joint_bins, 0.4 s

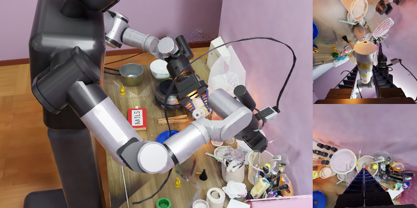R joints -44 -39 17 -86 -43 72 -84, 558 -217 168, 57 21 -80, 34 -94 -1, 4. L joints -31 37 -35 -96 94 38 7, 406 -55 192, 29 -87 -39, 81 2 58, 40. Camera 104 -983 1110, 11 73 -67, 99 -14 0

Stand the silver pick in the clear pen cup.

129 131 130 135 131 122 125 0 128 128 128 128 128 128 128 0
